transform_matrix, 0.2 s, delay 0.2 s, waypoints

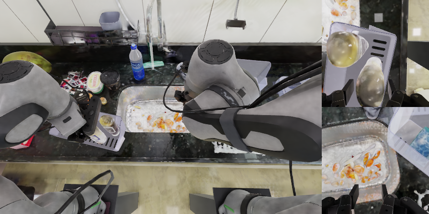R 391 -113 309, 21 -3 -98, -17 -99 -1, 44. L 270 293 298, 1 0 -100, -100 3 -1, 62. Camera 74 -3 863, 47 2 -88, 2 -100 -1
right matrix: 0.963 -0.172 0.210 0.391 -0.169 -0.985 -0.030 -0.113 0.212 -0.007 -0.977 0.309; gripper: 0.044
left matrix: -0.025 -1.000 0.009 0.270 -1.000 0.025 0.004 0.293 -0.005 -0.009 -1.000 0.298; gripper: 0.062

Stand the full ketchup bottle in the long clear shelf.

right matrix: 0.965 -0.168 0.204 0.390 -0.165 -0.986 -0.031 -0.113 0.206 -0.003 -0.978 0.309
left matrix: -0.018 -1.000 0.005 0.271 -1.000 0.018 -0.001 0.294 0.001 -0.005 -1.000 0.314; gripper: 0.061
